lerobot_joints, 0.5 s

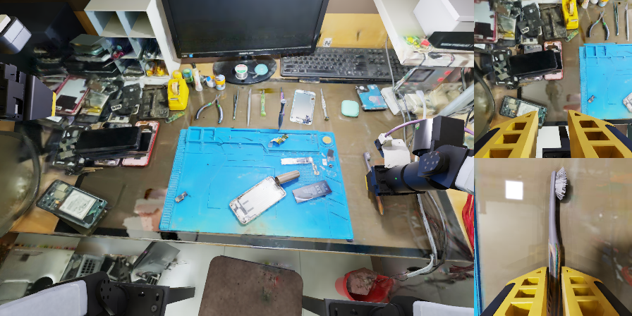R joints -12 91 44 -26 -5 -16, 303 -319 9, 31 3 -95, 9 -100 0, 10. L joints 17 77 97 -83 9 16, 274 331 294, 47 -1 -89, 0 -100 1, 25. Camera 59 3 546, 48 6 -87, 7 -100 -3
{"right_j1.pos": -11.7, "right_j2.pos": 90.8, "right_j3.pos": 43.9, "right_j4.pos": -25.6, "right_j5.pos": -5.0, "right_j6.pos": -16.0, "right_grip.pos": 11, "left_j1.pos": 17.4, "left_j2.pos": 77.5, "left_j3.pos": 97.3, "left_j4.pos": -83.2, "left_j5.pos": 8.5, "left_j6.pos": 15.5, "left_grip.pos": 26}

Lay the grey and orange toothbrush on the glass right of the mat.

{"right_j1.pos": -11.9, "right_j2.pos": 90.7, "right_j3.pos": 43.4, "right_j4.pos": -23.4, "right_j5.pos": -5.4, "right_j6.pos": -16.2, "right_grip.pos": 6, "left_j1.pos": 17.4, "left_j2.pos": 77.5, "left_j3.pos": 97.3, "left_j4.pos": -83.2, "left_j5.pos": 8.5, "left_j6.pos": 15.5, "left_grip.pos": 27}
